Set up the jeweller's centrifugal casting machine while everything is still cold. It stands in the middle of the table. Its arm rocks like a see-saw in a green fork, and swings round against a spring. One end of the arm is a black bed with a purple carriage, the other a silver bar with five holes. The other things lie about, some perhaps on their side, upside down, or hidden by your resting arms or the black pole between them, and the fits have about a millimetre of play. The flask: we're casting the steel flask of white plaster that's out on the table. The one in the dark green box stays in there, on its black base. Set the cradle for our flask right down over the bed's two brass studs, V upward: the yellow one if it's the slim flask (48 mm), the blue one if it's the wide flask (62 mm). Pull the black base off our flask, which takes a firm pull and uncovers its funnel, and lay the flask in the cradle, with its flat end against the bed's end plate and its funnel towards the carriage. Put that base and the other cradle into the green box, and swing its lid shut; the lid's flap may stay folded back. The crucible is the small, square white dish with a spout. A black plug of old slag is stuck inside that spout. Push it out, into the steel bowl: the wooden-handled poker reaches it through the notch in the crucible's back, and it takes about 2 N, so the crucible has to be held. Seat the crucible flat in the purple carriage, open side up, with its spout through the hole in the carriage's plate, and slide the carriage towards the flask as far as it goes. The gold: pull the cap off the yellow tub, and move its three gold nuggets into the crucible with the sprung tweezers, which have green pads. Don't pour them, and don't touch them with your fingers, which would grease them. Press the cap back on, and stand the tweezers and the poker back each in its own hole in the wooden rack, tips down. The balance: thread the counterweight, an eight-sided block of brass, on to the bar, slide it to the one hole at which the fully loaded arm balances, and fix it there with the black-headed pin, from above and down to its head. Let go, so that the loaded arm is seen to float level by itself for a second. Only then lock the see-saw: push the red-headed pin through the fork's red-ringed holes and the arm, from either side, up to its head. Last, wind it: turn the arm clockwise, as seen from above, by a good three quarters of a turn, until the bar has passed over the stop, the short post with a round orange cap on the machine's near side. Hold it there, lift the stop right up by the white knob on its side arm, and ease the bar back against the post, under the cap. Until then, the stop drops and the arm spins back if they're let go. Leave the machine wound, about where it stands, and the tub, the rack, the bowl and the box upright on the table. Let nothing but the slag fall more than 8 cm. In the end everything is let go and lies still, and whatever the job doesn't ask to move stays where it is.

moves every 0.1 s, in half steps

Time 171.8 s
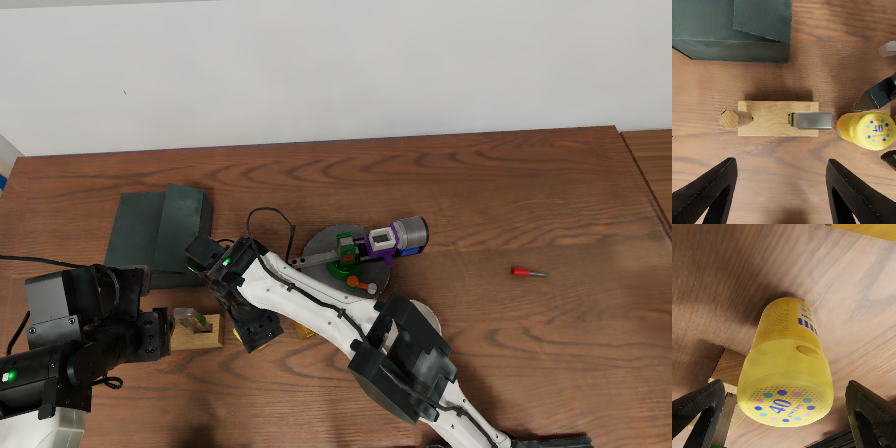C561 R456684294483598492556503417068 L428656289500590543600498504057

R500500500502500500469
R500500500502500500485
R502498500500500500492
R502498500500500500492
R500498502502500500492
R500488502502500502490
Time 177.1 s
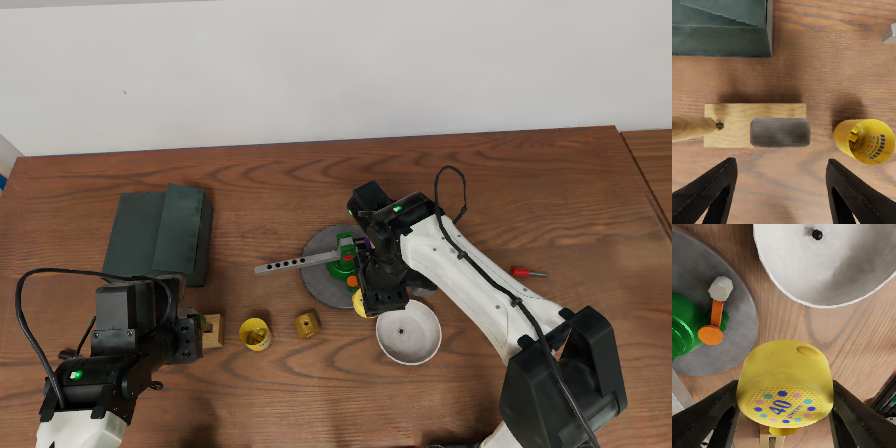C561 R513671304483598491513493401053 L435669291499589545600499503057

R576484516507534503490 L499512494
R579484515508534501490 L499510494
R581486513508532501490 L499510494
R581486513510532500490 L499510494
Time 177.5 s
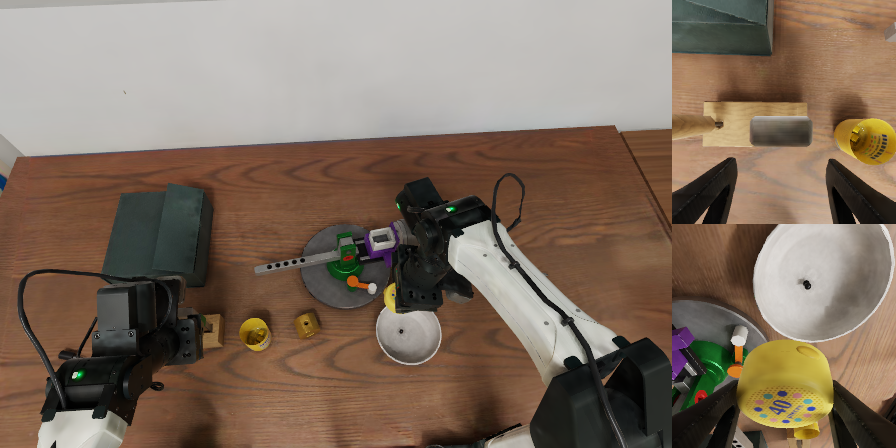C561 R527669306481598497495496400053 L435670291499589545600499504057

R581486511512532500490 L501506496
R582486509513532498490
R578488508513530498490
R555492508511520498490
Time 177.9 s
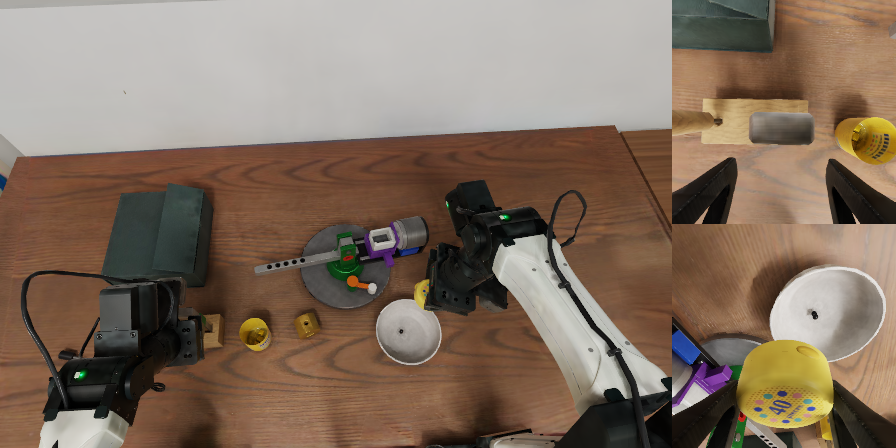C561 R539667306480598504480500402053 L435670290499590544600499505057

R548494507509516498490
R546496507507514495490
R545496508509514496490
R539494507509510496490
